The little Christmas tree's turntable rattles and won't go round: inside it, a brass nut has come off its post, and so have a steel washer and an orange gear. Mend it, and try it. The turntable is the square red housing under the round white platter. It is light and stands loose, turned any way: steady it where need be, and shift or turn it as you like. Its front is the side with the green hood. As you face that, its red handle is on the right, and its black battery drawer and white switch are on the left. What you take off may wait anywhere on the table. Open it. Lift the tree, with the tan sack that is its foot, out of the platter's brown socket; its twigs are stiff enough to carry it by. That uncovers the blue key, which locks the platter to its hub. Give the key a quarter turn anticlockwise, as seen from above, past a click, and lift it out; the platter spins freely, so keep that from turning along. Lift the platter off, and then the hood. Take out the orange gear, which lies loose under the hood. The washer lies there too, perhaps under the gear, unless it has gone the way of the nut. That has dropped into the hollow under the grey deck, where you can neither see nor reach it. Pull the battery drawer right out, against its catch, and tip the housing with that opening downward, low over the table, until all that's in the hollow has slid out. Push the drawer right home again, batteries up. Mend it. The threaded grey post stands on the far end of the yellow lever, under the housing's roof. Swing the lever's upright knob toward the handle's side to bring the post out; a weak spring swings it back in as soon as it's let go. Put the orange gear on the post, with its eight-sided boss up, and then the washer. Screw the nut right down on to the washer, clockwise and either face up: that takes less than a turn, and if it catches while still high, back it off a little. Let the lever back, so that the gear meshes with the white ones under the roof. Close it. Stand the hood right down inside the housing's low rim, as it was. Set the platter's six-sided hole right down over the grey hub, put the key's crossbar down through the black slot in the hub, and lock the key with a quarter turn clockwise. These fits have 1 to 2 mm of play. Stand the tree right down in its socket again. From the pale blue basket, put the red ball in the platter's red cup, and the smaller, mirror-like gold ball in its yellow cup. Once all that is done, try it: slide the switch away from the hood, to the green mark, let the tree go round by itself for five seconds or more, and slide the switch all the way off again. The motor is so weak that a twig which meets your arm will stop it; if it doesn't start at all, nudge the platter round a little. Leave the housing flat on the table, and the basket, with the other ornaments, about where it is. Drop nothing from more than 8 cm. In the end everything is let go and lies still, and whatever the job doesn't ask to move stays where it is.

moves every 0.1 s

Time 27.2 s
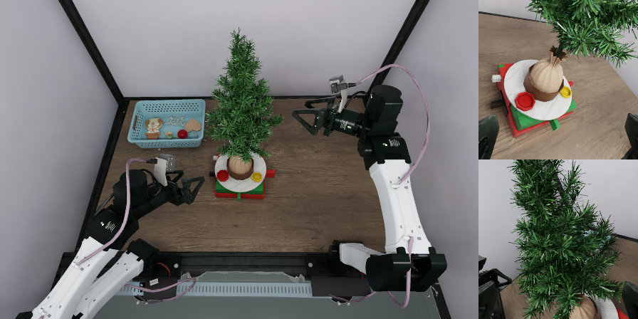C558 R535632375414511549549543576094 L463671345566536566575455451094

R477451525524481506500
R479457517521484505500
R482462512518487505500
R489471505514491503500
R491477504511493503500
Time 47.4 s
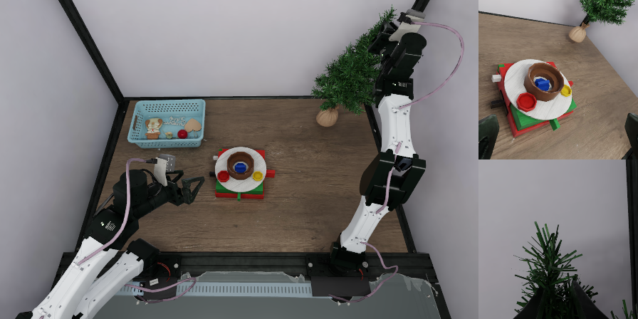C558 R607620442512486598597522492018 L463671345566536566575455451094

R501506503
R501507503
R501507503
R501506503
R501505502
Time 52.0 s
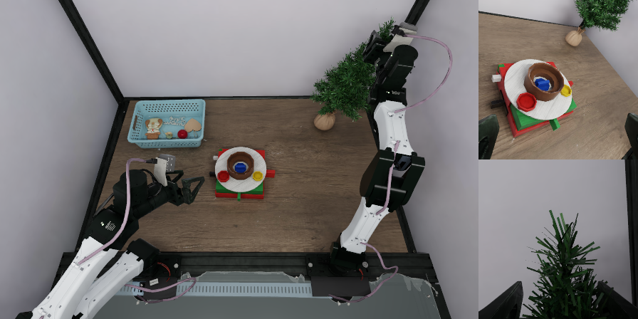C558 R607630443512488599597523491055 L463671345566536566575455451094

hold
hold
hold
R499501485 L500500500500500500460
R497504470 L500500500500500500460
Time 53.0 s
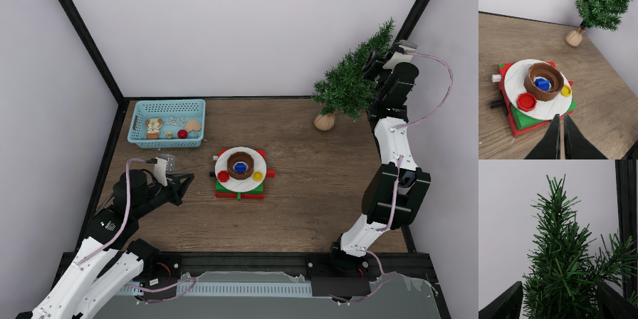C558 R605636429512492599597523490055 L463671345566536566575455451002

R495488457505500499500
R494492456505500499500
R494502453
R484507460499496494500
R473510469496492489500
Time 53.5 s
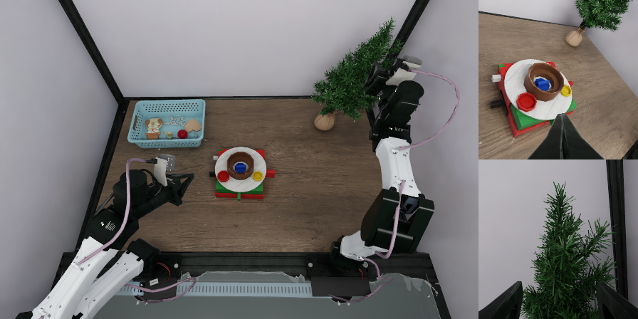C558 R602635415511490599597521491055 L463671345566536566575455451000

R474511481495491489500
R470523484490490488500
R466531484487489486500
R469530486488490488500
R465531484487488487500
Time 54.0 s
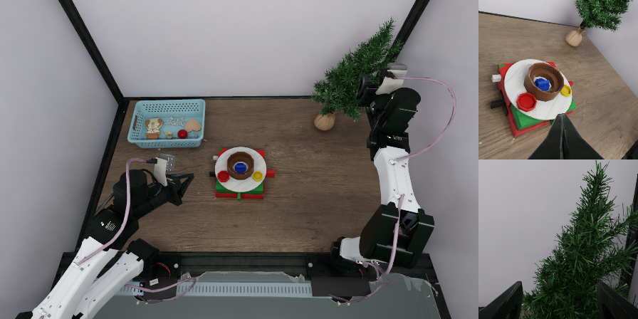C558 R593640409499499600600506501055 L463671345566536566575455451000

R464531482487488486500
R470530484488490488500
R466533483487489487500
R465534482486489486500
R470533484487490488500
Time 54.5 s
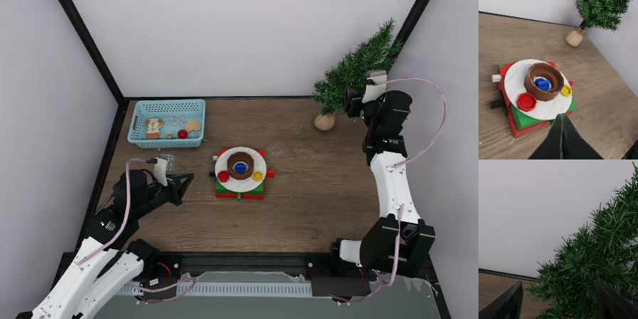C558 R582647405487512598599491514055 L463671345566536566575455451000

R468535482486489487500
R468537480486489486500
R472533482488491488500
R468534480487489487500
R469535479486490486500
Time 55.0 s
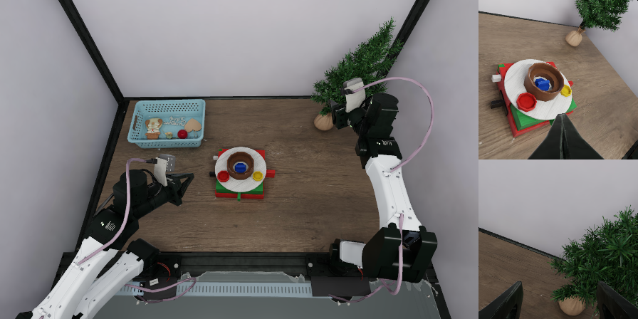C558 R571655400477527593593480529055 L463671345566536566575455451000

R475532482487492488500
R473532481487491486500 L506510503501499503500
R474530480487491485500 L513520506502498507500
R479523483490493487500 L513521507502498507500
R478520483491493487500 L515528512503495510500
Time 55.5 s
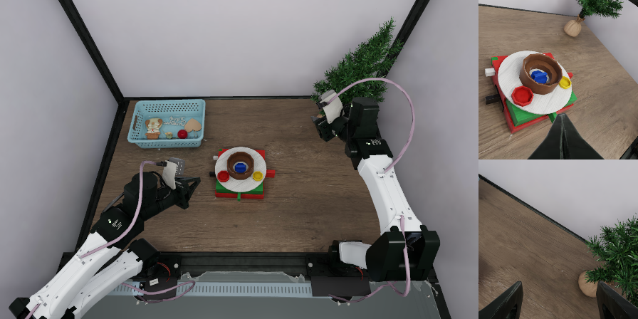C558 R559665395469545584584472546055 L467676345566541564575459449000

R481519484491494487500 L513528518506492511500
R479521484490493487500 L516530520508491512500
R476522484489492486500 L519533519508492513500
R477526485489492486500 L517530522510491512500
R479527485488493485500 L517526522511491512500
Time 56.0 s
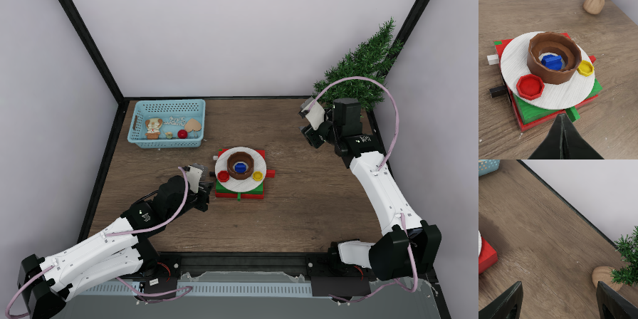C558 R549671390467558575573466559055 L476693349554551566583475451000

R479527484488493485500 L518525521512491511500
R479526484488493485500 L519524521512492511500
R480525484489493486500 L519525520512492511500
R477528483487492484500 L517524519511492511500
R474530482486490483500 L518521518511493510500
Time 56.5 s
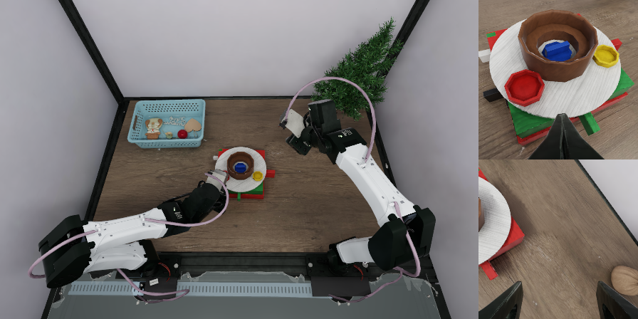C558 R538679386468572561559465572055 L485708353541556572588494454000

R482523486489493486500 L511510514510494506500
R482524485488492485500 L506497512509495502500
R482525485486491484500 L502485509508496498500
R474526486484489482500 L501485507507497497500
R469530484482487482500 L501488505505498498500
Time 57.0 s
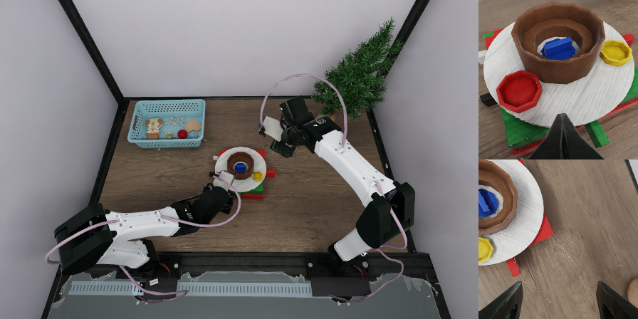C558 R525687383472585545542468585055 L487711356537554576590500456000

R472532482481486481500 L500490504504498499500
R475530482481487481500 L500492503503498499500
R477528483481486480500 L500494502
R477528482480486480500 L501494502
R478528481479485480500 L501495501
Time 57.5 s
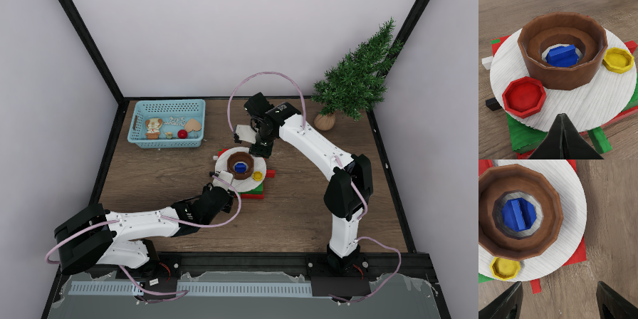C558 R509696383482596523520481596055 L486710356536552578591501458000

R480528479479486480500 L501496501
R492521479483489483500 L502496500
R496519478485492485500 L502497500
R500516479487494487500 L501498500
R497513484490495489500
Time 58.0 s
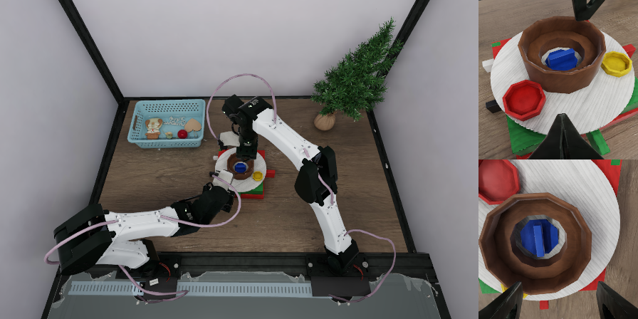C558 R500703382492599508506493600056 L487709357536551578591501458000

R498514484491495490500
R501514484492497491500
R503511486494498493500
R503508489495499494500
R502508490496499495500
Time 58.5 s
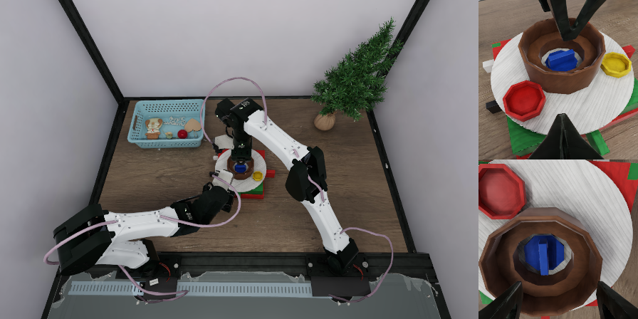C558 R497707381495600504503496600056 L487709357536551578591501458000

R500509490496499495500
R500511489496500494500
R500510490496500495500
R502507490496500495500
R505505490496501495500
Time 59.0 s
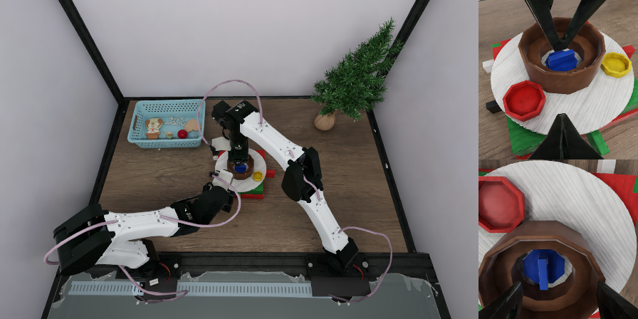C558 R494709381496600503501497600056 L487709357536551578591501458000

R507502491497501495500
R507502490497501495500
R508503489496501495500
R508503489496501495500
R507503490497501495500
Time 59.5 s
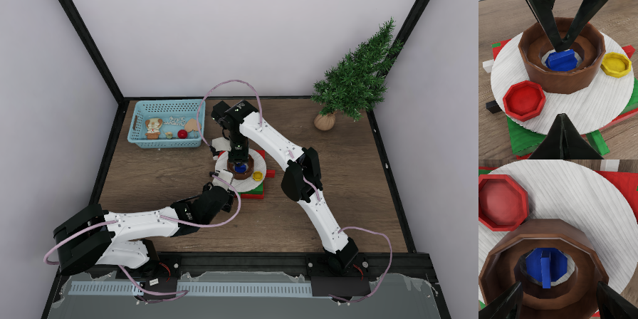C558 R495709380497600502502498600056 L487709357536551578591501458000

R505503493498501496500
R504503496499501497500
R503503498
R503502500
R502502500
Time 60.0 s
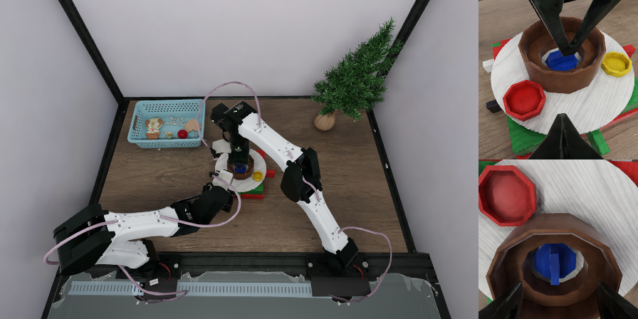C558 R496710379500600500502500600056 L487709357536551578591501458000

hold
hold
R499498502
R499497502
R499497502
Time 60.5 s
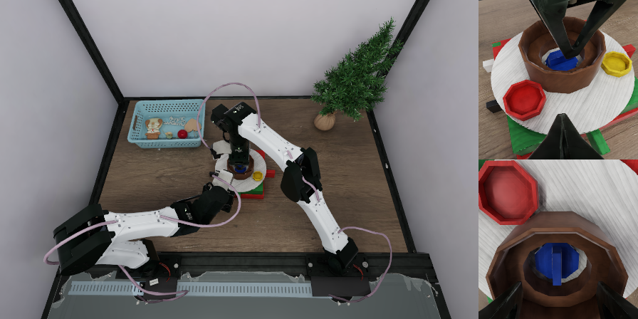C558 R496710378501600499502501600056 L487709357536551578591501458000

R500505501501500501473
R500511499501499501473
R501512498501499501482
R498505502503499503500
R495496506505500506500
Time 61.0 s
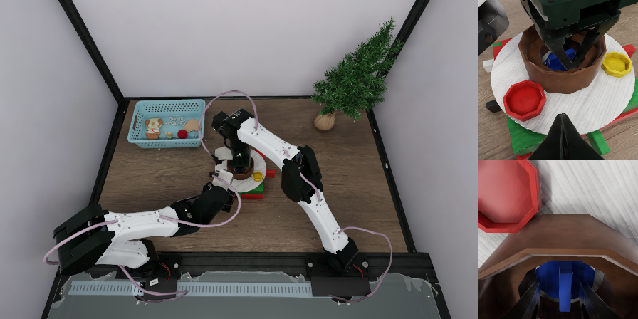C558 R498718377504600496503504600030 L487709357536551578591501458000

R495495505504500505500
R496498503503500504500
R496498502503499503500
R497501502502499503500
R497504502502499503500
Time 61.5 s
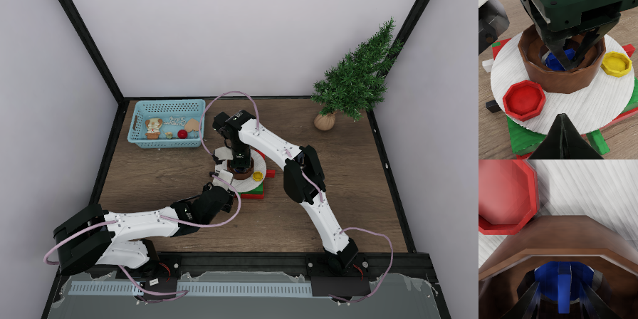C558 R498718377502600498502502600030 L487709357536551578591501458000

R497504503
R496504502
R496504502
R497504502
R497504502
R497504502
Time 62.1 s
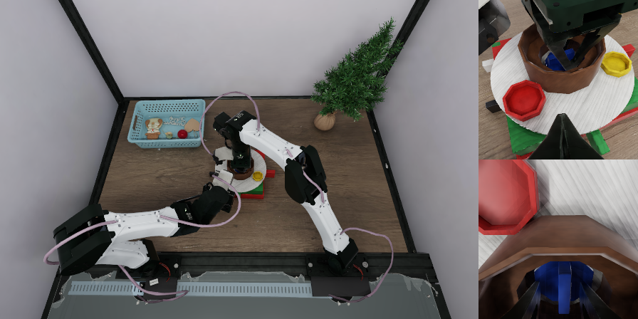C558 R498718377501600499502501600030 L487709357536551578591501458000

R496504502
R497504502
R497504502
R497504502
R497504502
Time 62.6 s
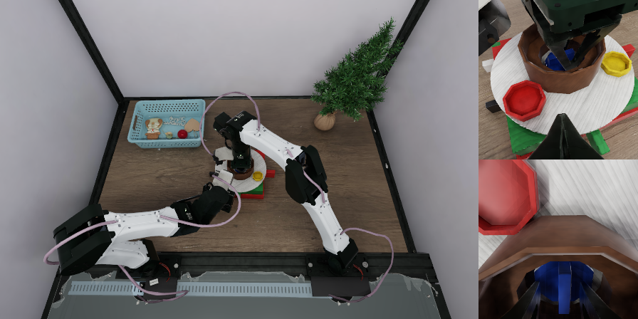C558 R498718377501600500502500600030 L487709357536551578591501458000

R498503502
R498504503
R498503503
R497503502500500500471
R497504502500500500471
R499504500499500500485
R500504500499500499494
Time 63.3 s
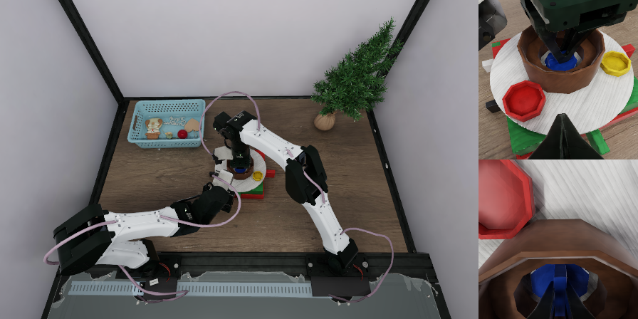C558 R497718378500600501502499600007 L487709357536551578591501458000

R501504500499500499494
R500504499499500499494
R501504500
R500504500
R500503500
R500503499
R500503500
R501503500
R501503500
R500503500
R500503499
R500503499
R500503500
R501503500
R501503500
R500503500500508499494
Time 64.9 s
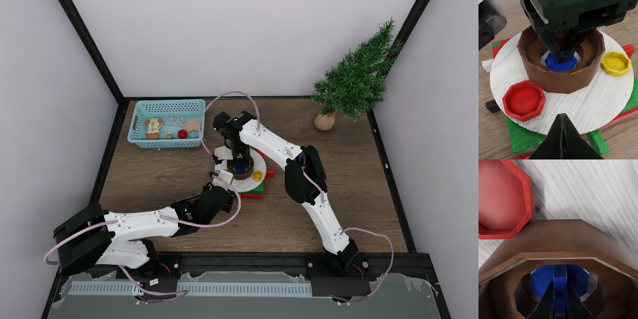C558 R497718378500600500502500600007 L487709357536551578591501458000

R500503499499516500494
R500503500499532500494
R501503500499545500494
R500503500499555500494
R500503500499559500494
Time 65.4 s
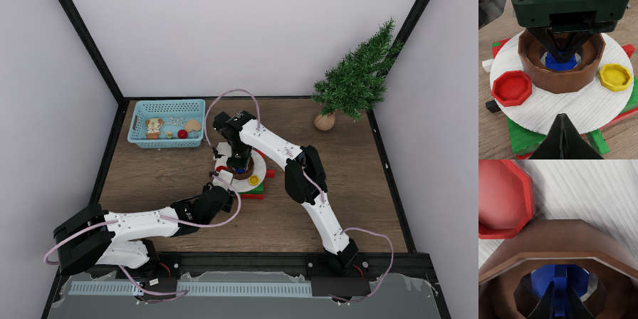C558 R497718377500600500539500592007 L487709357536551578591501458000

R500503500499562500494
R500503500499563500494
R500503500499564500494
R500503500499564500494
R500503500499564500494
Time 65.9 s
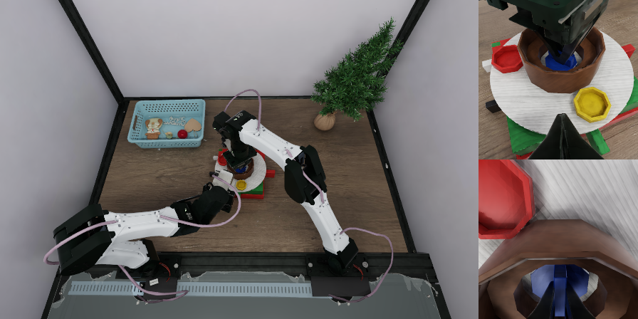C558 R496718377500600500589500545007 L487709357536551578591501458000

R500503500499564500494
R500503500499564500494
R501503500499564500494
R501503500499556500494
R501503499499548500494
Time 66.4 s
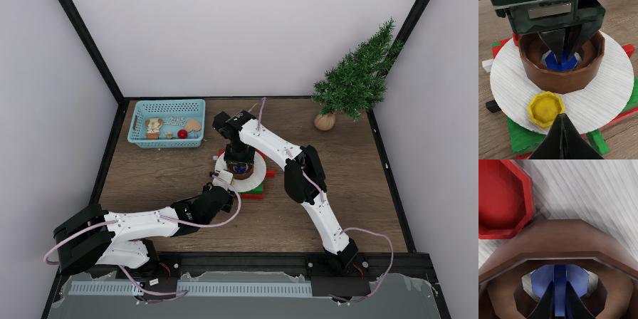C558 R496718377500600500598500478007 L487709357536551578591501458000

R501503499499532500494
R501503499500520499494
R501503499500511499494
R501503499500507499494
R502503500500505499494
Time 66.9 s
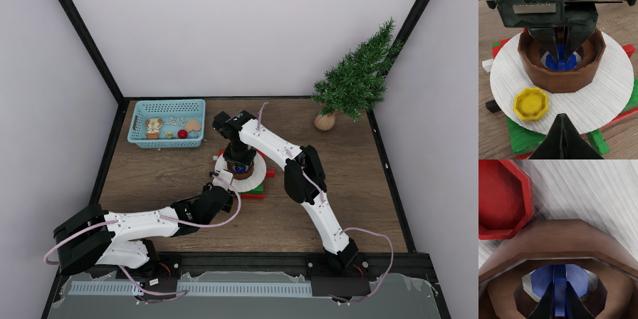C558 R496718377500600500591500459007 L487709357536551578591501458000

R502503500500504499494
R502503500
R501503499
R502503499
R502503499
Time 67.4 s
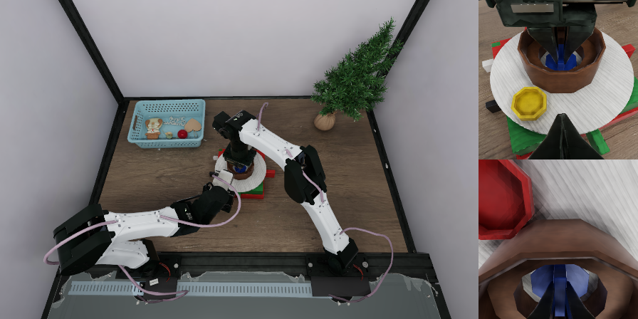C558 R496718377500600500590500456007 L487709357536551578591501458000

R502503500
R502503500
R502503500
R502503499 L506505507500497500500
R502503499 L511509513500494500500
R502503499 L512510514500494500500
R502503500 L511503515502493498500
R502503499 L509495514504493496500
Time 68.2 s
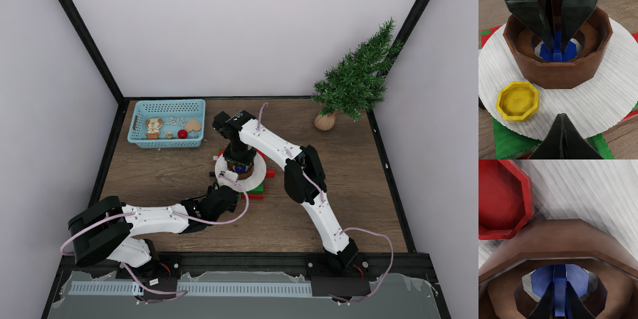C558 R496718377500600500590500456007 L489715359532555577592503460000

R502503499 L507494513504493496500
R502503499 L506497511504494497500
R502503500 L504500508503495497500
R502503500 L503501507503496497500
R502503500 L502501506503497497500
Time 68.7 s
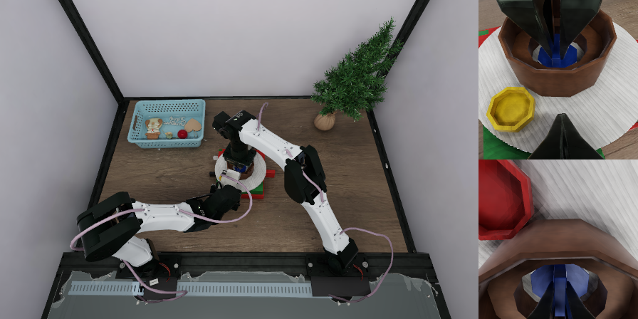C558 R496718377500600500590500456007 L491716360531553579593501463000

R502503499 L501501506503497498500
R502503499 L500504505503497499500
R502503499 L498507504502497500500
R502503500 L497509503502497500500
R502503500 L496507503502497500500
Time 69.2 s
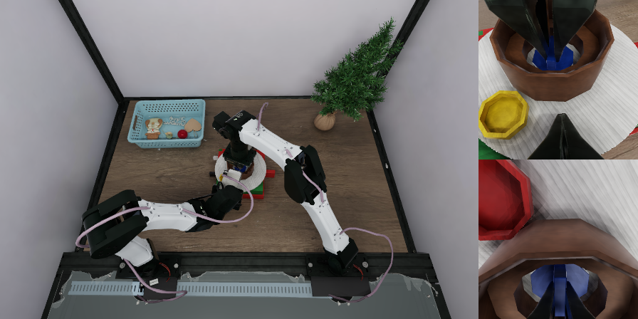C558 R496718377500600500590500456007 L492717361532552579593500463000

R502503499 L495505502502497500500
R502503499 L494505501502497501500
R502503499 L493505501502497501500
R502503500 L493506501501497501500
R502503500 L492507501501497502500
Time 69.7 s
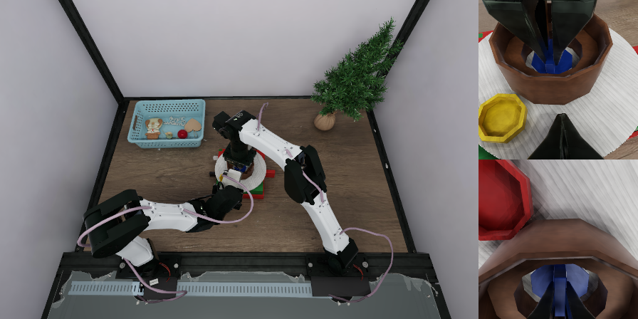C558 R496718377500600500590500456007 L492717362532551580593500464000

R502503500 L493506500501498502500
R502503500 L496503500
R502503499 L497502500
R502503499 L498502500
R502503499 L499502500
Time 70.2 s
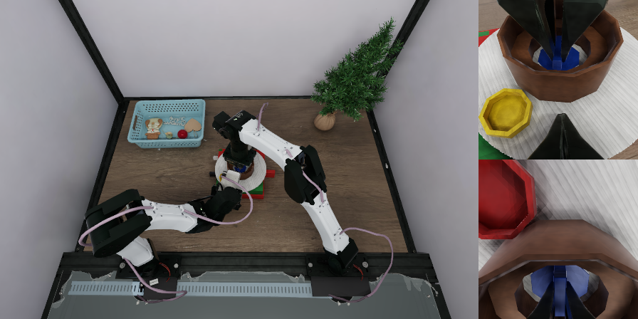C558 R496718377500600500590500456007 L491718362530550581594501465000

R502503500 L499502500
R502503500 L499502499
R502503500 L499502499
R502503499 L499502499
R502503500 L499502500
R502503500 L499502499
R502503500 L499502500
R502503499 L499502499
R502503499500491499494 L500502499
R502503499500483499494 L500502499
R502503499500468499494
R502503499500456499494 L499502499
R501503499500447498494
R501503499500442499494
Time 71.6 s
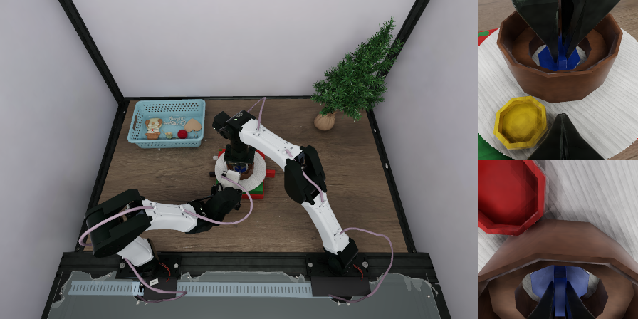C558 R496718377500600500600500491007 L491718362530550581594500465000

R501503499500440499494 L499502500
R501503500500439499494
R500503500501438499494 L499502500
R500503500501437499494
R500503500501437499494
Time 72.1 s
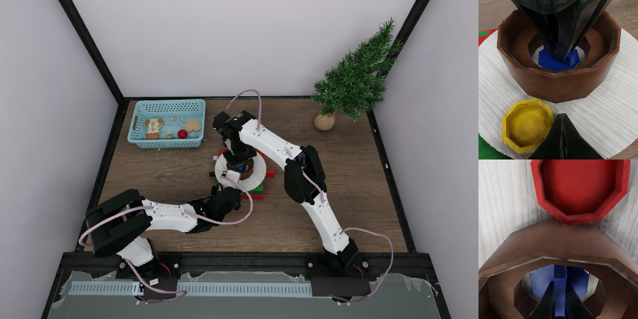C558 R497718377500600500584500554007 L491718362530550581594500465000

R501503500500437499494
R500503500500437499494
R500503500500437499494
R500503499500445499494
R500503500500453500494
